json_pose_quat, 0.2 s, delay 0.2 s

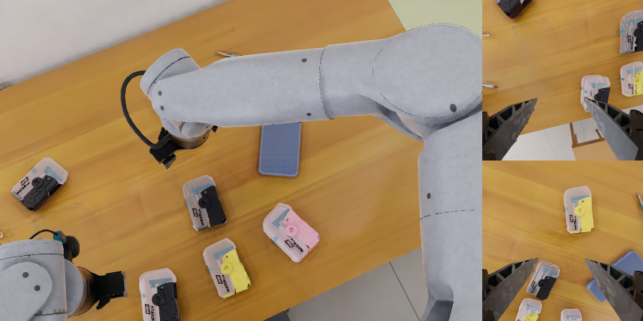R 436 -62 85, 6 2 -100, 31 -95 0, 77. L 258 177 117, 0 0 -100, -26 -97 0, 78. Camera 143 -25 987, 24 -11 -96, -41 -91 0
{"right": {"position": [0.436, -0.062, 0.085], "rotation": [0.005, -0.987, -0.156, -0.032], "gripper": 0.077}, "left": {"position": [0.258, 0.177, 0.117], "rotation": [0.001, -0.991, 0.131, 0.002], "gripper": 0.078}}

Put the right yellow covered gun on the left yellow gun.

{"right": {"position": [0.485, -0.065, 0.082], "rotation": [0.007, -0.981, -0.190, -0.025], "gripper": 0.078}}
